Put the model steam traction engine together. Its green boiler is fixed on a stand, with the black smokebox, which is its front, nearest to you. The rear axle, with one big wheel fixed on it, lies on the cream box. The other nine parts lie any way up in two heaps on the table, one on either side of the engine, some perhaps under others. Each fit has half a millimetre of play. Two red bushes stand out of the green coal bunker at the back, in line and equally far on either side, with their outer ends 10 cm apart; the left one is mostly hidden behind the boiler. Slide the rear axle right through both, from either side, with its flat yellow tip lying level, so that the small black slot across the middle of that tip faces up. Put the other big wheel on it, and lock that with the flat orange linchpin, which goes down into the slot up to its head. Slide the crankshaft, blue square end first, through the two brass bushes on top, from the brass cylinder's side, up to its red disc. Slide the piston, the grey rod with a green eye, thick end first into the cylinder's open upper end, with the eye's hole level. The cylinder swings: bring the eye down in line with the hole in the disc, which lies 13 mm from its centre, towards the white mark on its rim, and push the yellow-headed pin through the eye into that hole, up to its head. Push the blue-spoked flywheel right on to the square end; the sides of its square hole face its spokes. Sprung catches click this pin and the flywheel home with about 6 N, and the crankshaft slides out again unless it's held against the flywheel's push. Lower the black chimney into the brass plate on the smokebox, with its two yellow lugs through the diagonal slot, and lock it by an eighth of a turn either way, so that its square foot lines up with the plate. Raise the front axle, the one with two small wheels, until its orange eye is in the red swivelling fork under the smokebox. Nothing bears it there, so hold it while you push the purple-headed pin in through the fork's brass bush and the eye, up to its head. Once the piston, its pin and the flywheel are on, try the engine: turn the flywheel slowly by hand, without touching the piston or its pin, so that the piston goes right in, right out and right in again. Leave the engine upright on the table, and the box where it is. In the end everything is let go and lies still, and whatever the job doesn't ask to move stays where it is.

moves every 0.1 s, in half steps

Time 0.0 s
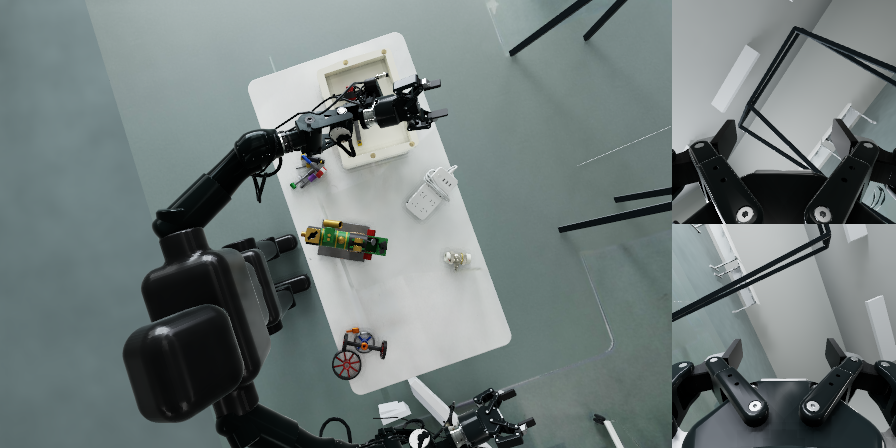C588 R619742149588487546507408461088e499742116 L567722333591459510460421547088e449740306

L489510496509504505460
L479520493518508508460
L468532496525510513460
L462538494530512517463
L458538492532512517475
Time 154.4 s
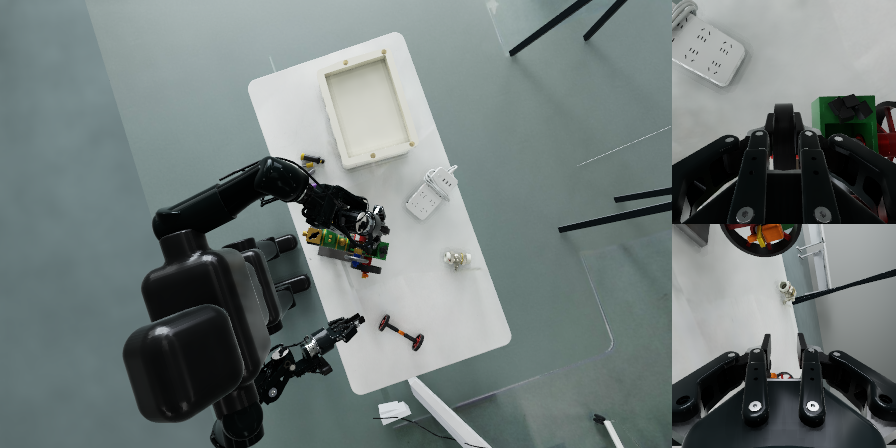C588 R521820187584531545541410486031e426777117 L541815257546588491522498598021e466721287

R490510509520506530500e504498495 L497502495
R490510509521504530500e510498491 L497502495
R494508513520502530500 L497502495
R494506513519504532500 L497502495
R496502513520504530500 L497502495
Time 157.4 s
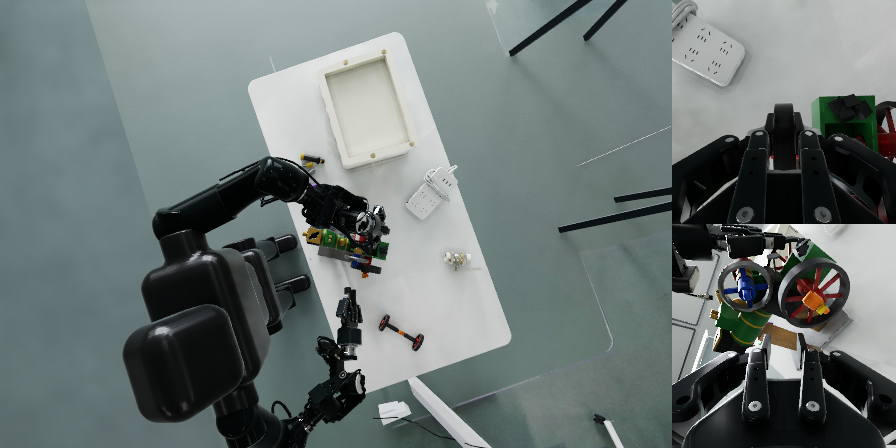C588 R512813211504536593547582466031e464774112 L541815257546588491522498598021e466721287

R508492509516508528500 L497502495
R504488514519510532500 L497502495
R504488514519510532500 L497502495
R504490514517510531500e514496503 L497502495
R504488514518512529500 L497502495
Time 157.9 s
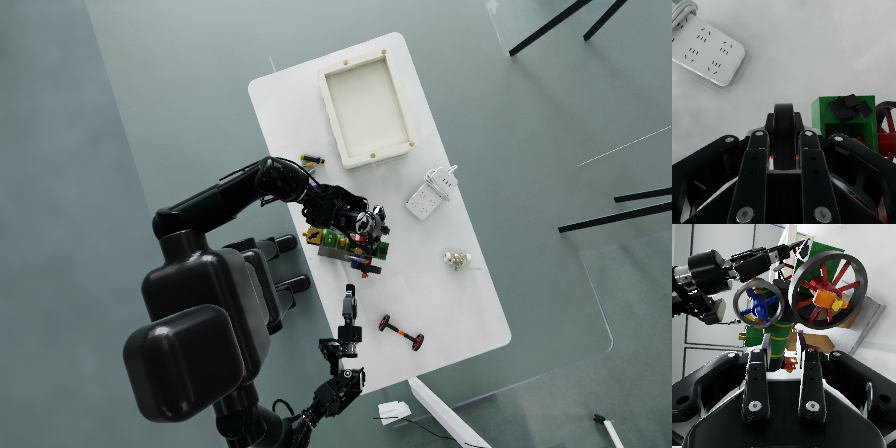C588 R512810214504521598518596479031e467774113 L541815257546588491522498598021e466721287

R505490510516514527500 L497502495
R502490513518516529500 L497502495
R499492515517516531500e496502499 L497502495
R501492515517516531500e501496496 L497502495
R505494510514516528500 L497502495
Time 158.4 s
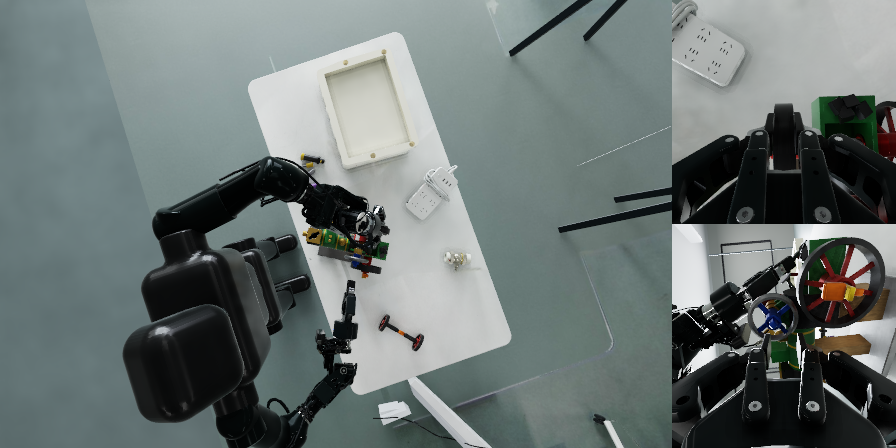C588 R513806218515506599487599496031e464776114 L541815257546588491522498598021e466721287

R505490516516516527500 L497502495
R498488525517516525500 L497502495
R499490516510510514500e504498499 L497502495
R498496506503502505500e515490492 L497502495
R505500497 L497502495
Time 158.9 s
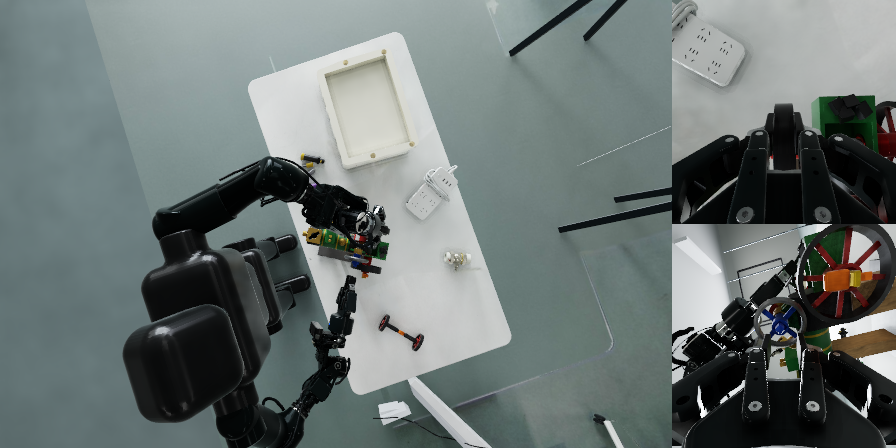C588 R513805222523501597473596506031e463777115 L541815257546588491522498598021e466721287

R504496499 L497502495
L497502495
L497502495
L497502495
L497502495
R503498509 L497502495
R504498518 L497502495
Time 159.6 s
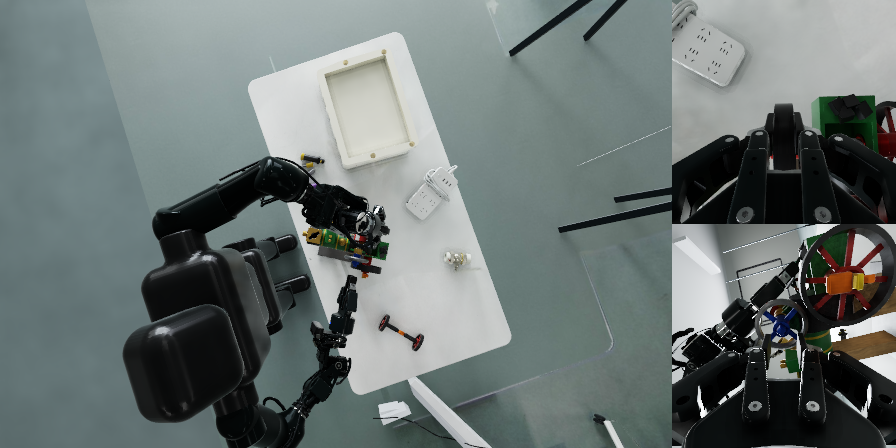C588 R513805222523501597474596505031e463777115 L541815257546588491522498598021e466721287

R504496520 L497502495
R502498518e524494504 L497502495
R503500516e527492503 L497502495
R506500513 L497502495
R506500513 L497502495
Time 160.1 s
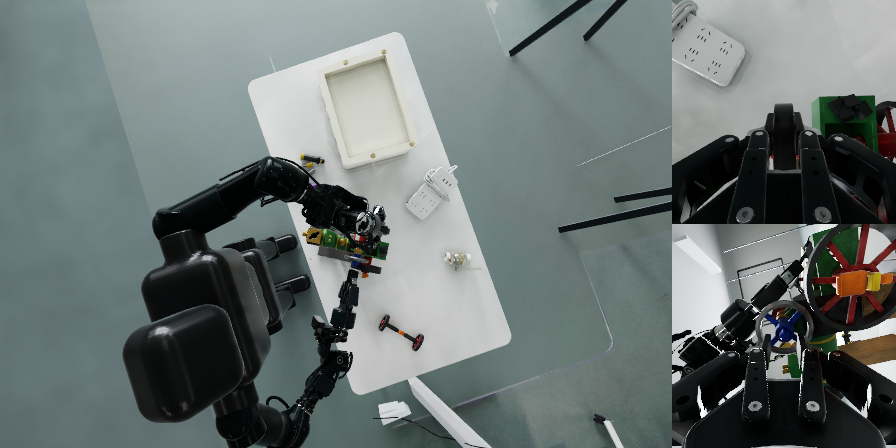C588 R514804227523501597474596506031e467777117 L541815257546588491522498598021e466721287

R500500513 L497502495
R500500506 L497502495
L497502495
L497502495
L497502495
L497502495
L497502495
L497502495
L497502495
R501502509 L497502495
R505502516 L497502495
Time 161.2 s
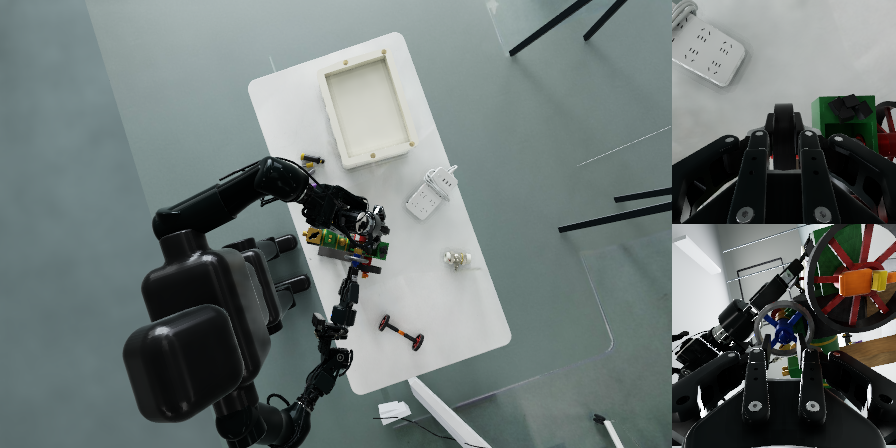C588 R514804229523501597474596506031e468778118 L541815257546588491522498598021e466721287

R506502519 L497502495
R505500516 L497502495
R504500512 L497502495
R504500512 L497502495
R504502512 L497502495
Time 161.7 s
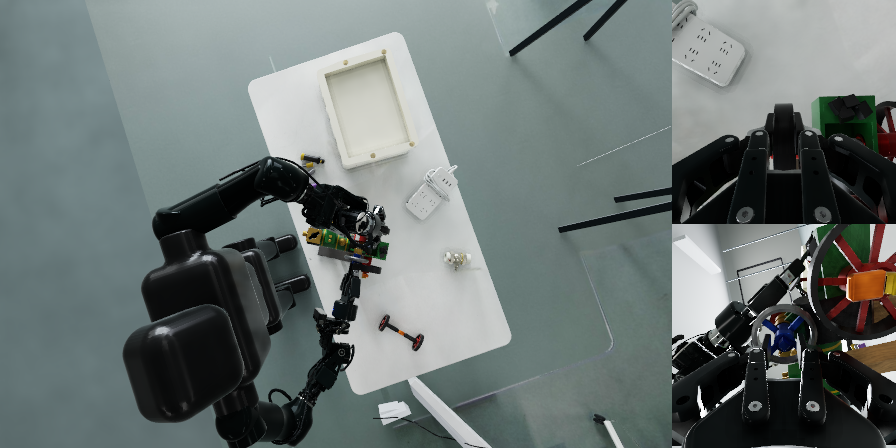C588 R515804233523501597474596506031e469779121 L541815257546588491522498598021e466721287

R504502514 L497502495
R504502508e511496504 L497502495
Re509496499 L497502495
R503500497500502500468 L497502495
R503500497500502500468 L497502495
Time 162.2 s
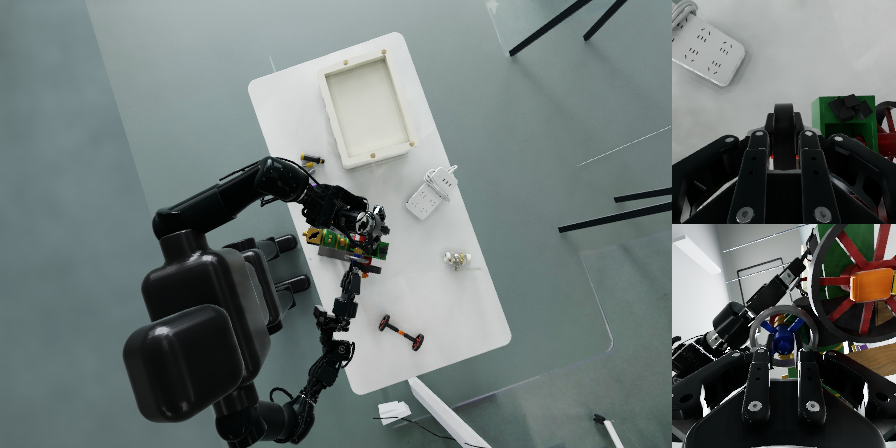C588 R516804234523501597473596506024e470779122 L541815257546588491522498598021e466721287

R501500498500500500476 L497502495
R501500498500500500476 L497502495
R503500499500500500476 L497502495
R503500499 L497502495
L497502495
L497502495
L497502495
L497502495
L497502495
L497502495
L497502495
R500502500497502484507 L497502495
R500502500493502470500 L497502495
R500500500492500466500 L497502495
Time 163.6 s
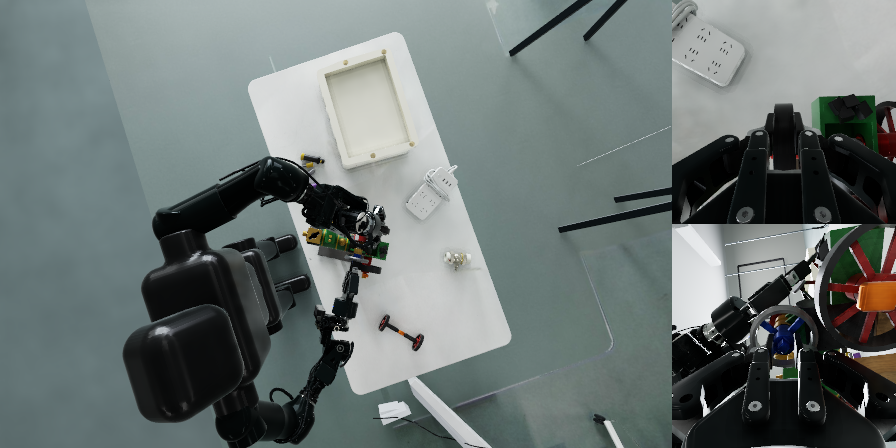C588 R516804234524500597484599504024e470779122 L541815257546588491522498598021e466721287

R500500500492500466500 L497502495
R500500500492500466500 L497502495
R500500500492500466500 L497502495
R500500500492500466500 L497502495
R500500500492500466500 L497502495
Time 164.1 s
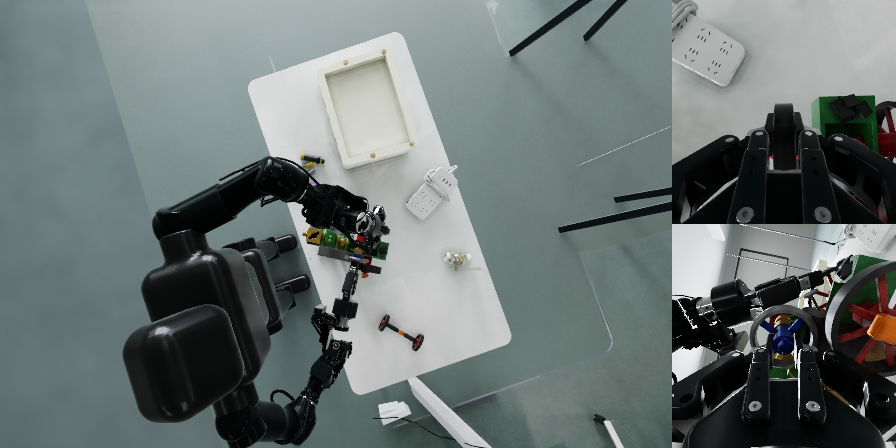C588 R516804234523499597516599497024e471778122 L541815257546588491522498598021e466721287

R500500500496500480500 L497502495
L497502495
L497502495
L497502495
L497502495
L497502495
L497502495
L497502495
L497502495499500502514
L497502495499500502514
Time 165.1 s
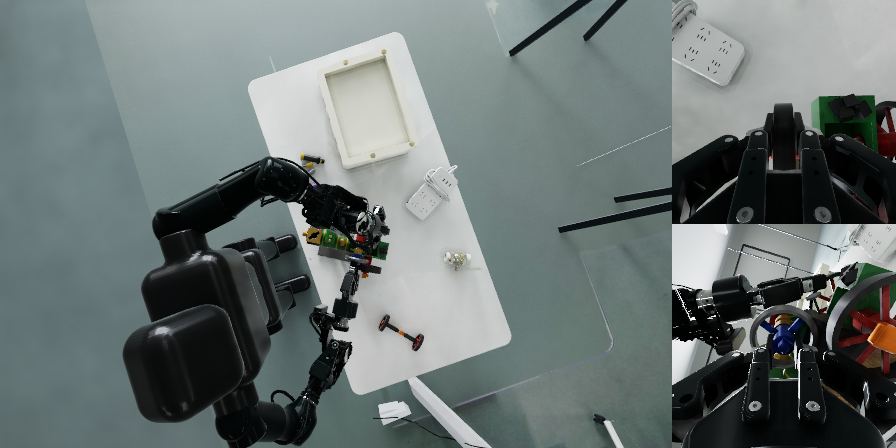C588 R516804234523499597525597495024e472778122 L540815257546588490522499597026e466721287

L497500495499500502512
hold
L503498505
L503498505
L503500503
hold
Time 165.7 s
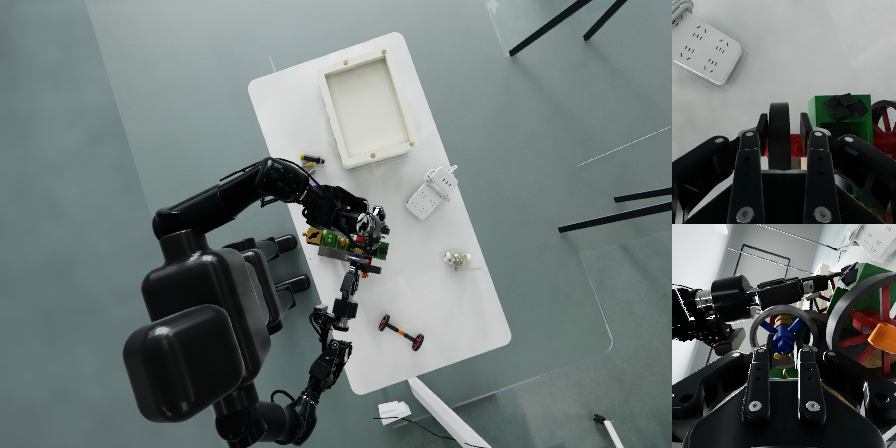C588 R516804234523499597525597495024e472778122 L540815256545589490522499597033e466721287

hold
L499470502
L501440503
L519436519505506491500
L528450537511512485500
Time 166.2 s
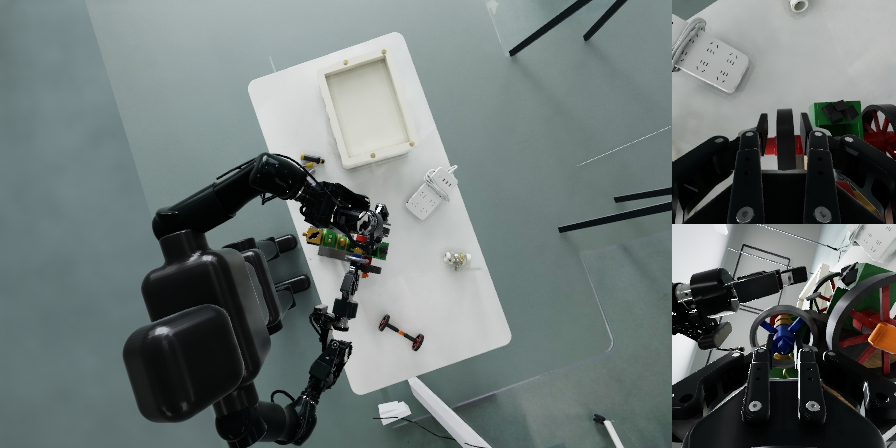C588 R516804234523499597525597495024e472778122 L542805259548587491525496597033e464716288

L527474545517518480500
L528488543520522479500
L522496541519524481500
L524496542519524481500
L512504540519524481500
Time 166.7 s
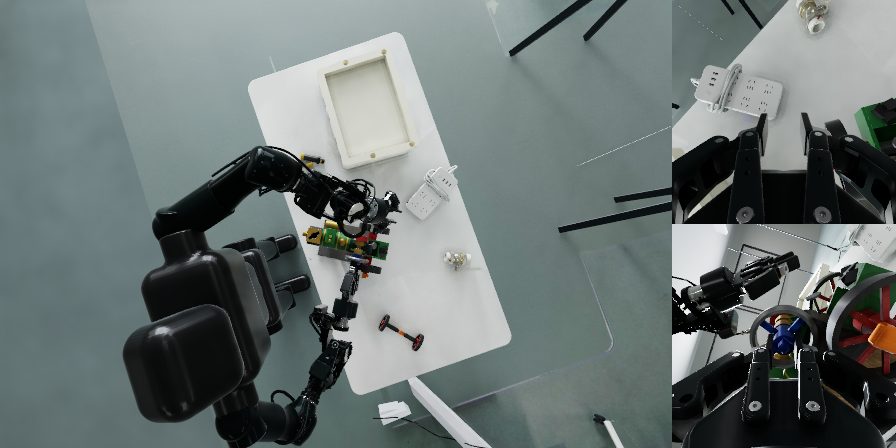C588 R516804234523499597525597495024e472778122 L549802269563578494542473586033e462714292

L502508537518526483500
L480520523520526485500
L465526509520526485500
L454532499518530489500
L455530502518530491500
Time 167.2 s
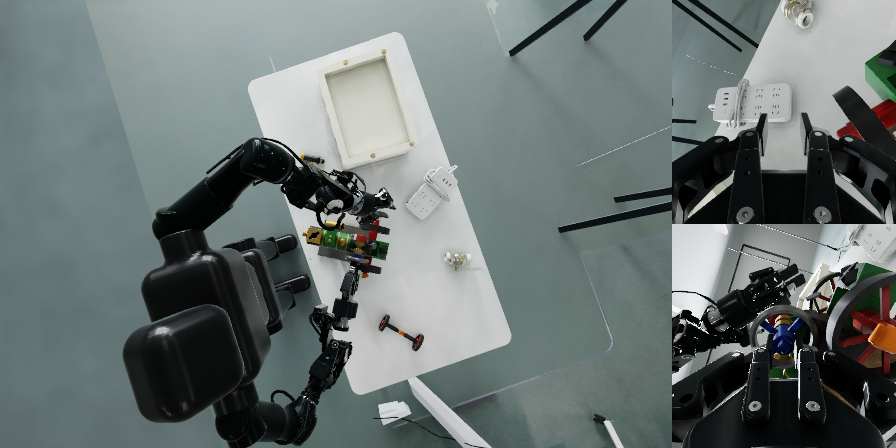C588 R516804234523499597525597495024e472778122 L544806272571570490556453569033e459714296

L456530504518528491500
L457530502518530489500
L456532504517530493500
L456532506518530496500
L459528509518530496500
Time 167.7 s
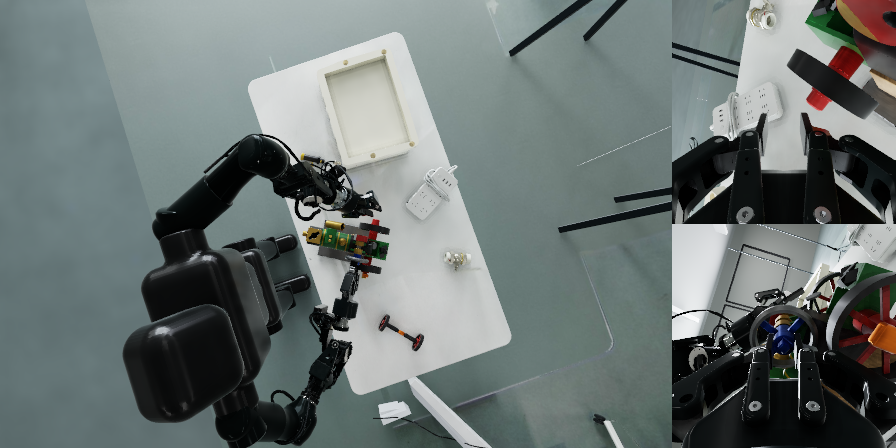C588 R516804234523499597525597495024e472778122 L533813272573566481567438541033e458716298

L457530509518532496500
L458528511520532496500
L458530511519530500500
L460528512519530500500
L459526514519532500500
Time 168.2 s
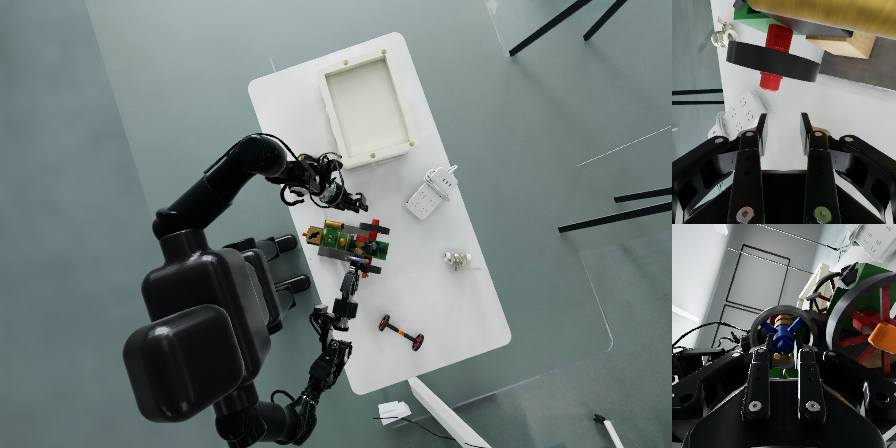C588 R516804234523499597525597495024e472778122 L521821274566569471573432505033e457718299

L459526516521532501500e489508513
L460526518521530501500e489508515
L461526521520528503500
L461526521520530504500
L462524519520532504500
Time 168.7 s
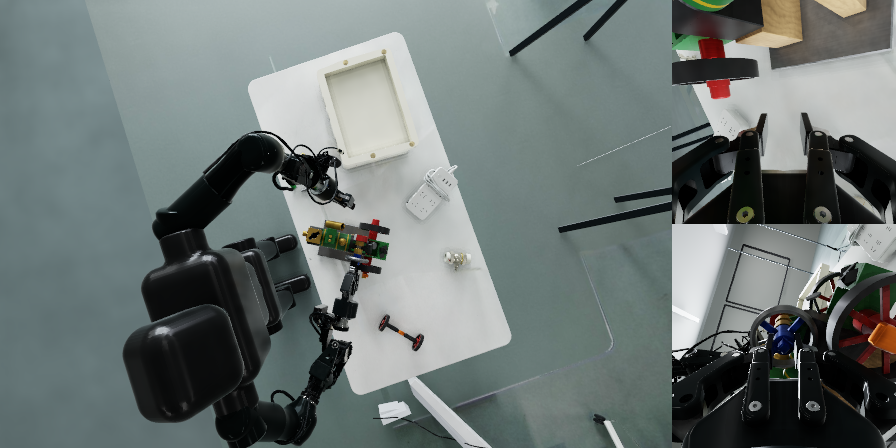C588 R516804234523499597525597495024e472778122 L510828279556576466571435472033e456719301

L464522520521532505500
L463520521521530505500e496496505
L465518522521530505500e494496506
L463516528523528508500
L463516530523528508500
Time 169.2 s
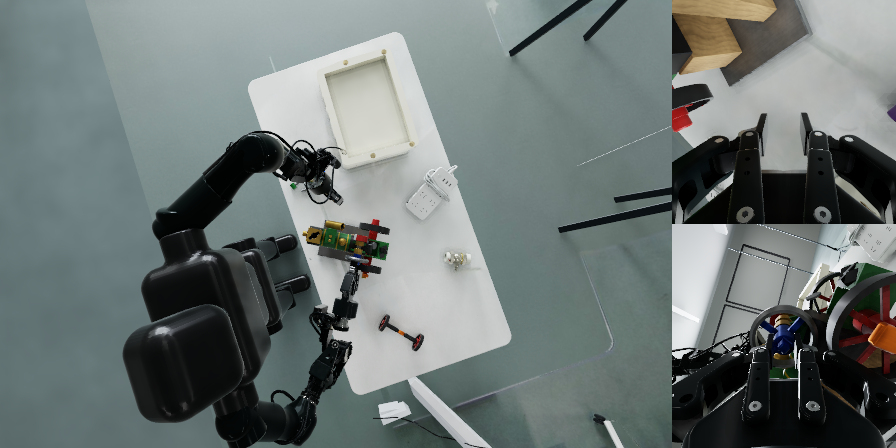C588 R516804234523499597525597495024e472778122 L500833285541585468562448441033e457718300

L463512528523530508500
L463510528523530508500
L465506530525528508500
L463506530524528510500
L463504530524530510500e506486489
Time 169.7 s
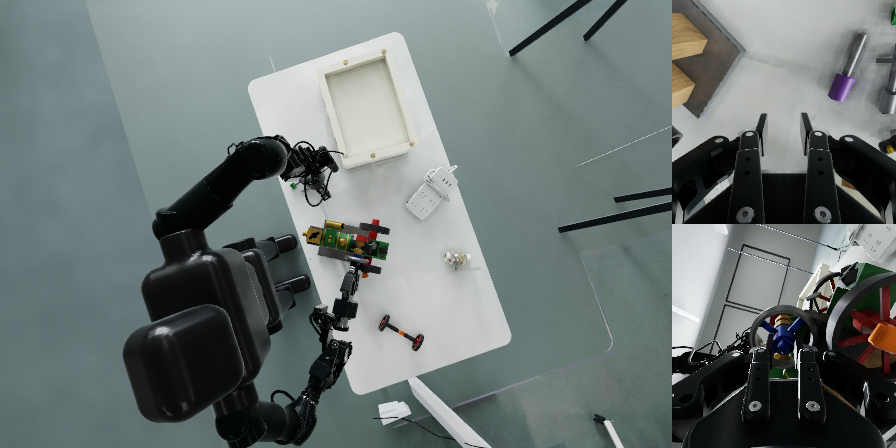C588 R516804234523499597525597495024e472778122 L491835292529593477548465419033e459715297

L464504532524528510500e506486489
L466510531520522509500
L468516527516518508500
L472516520513514506500
L482520511505508504500
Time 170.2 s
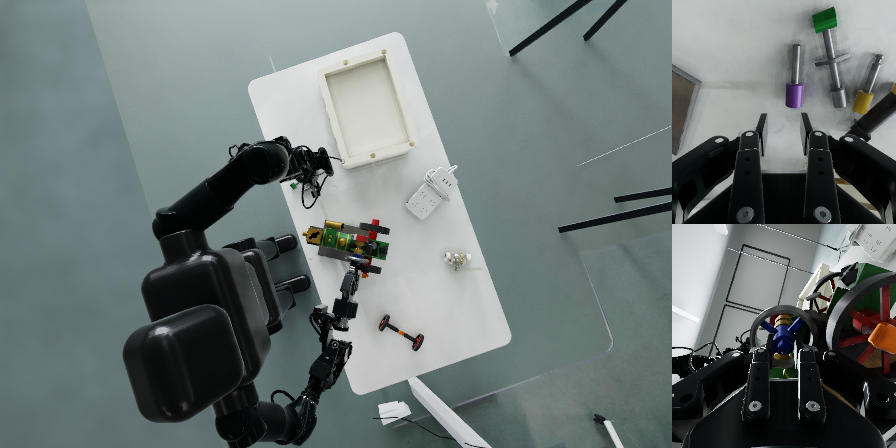C588 R516804234523499597525597495024e472778122 L483838299518598488532483407033e460714294

L492522504
L497520503
L499516502
L499516502
L497516501
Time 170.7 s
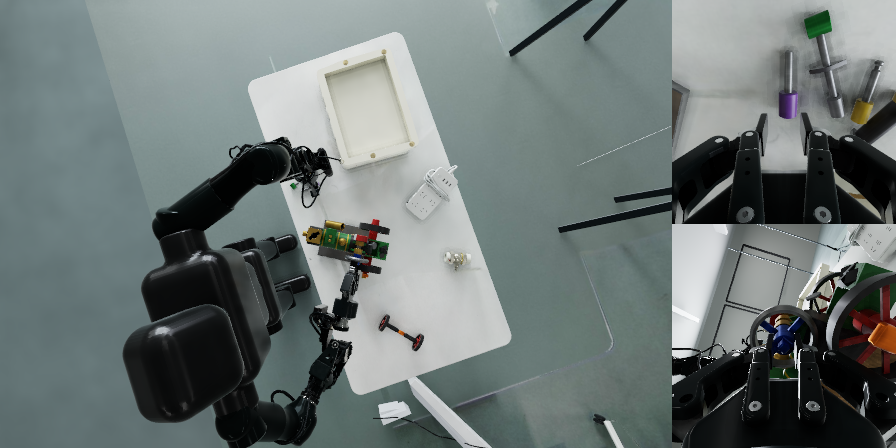C588 R516804234523499597525597495024e472778122 L482843300518598488531483407033e461719295

L497514501
L500510500
L500506500
hold
hold
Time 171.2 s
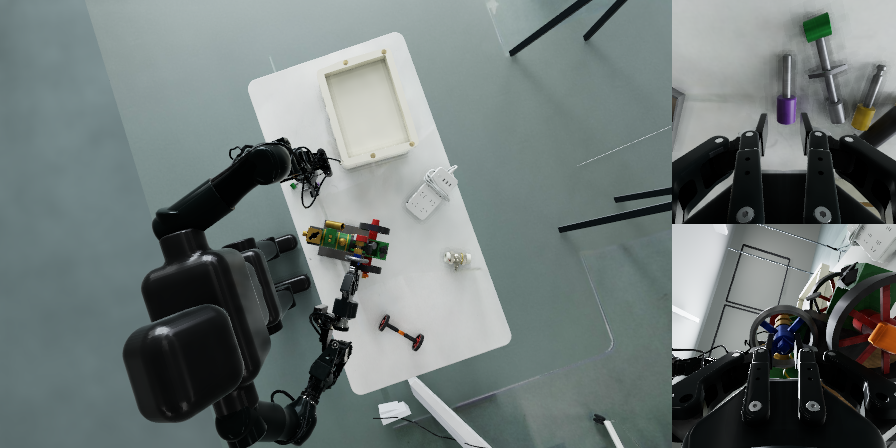C588 R516804234523499597525597495024e472778122 L482845300518598488531483407033e461721295

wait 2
L503506499503498499500
L503512499
L497510495
L498510499
L500512500
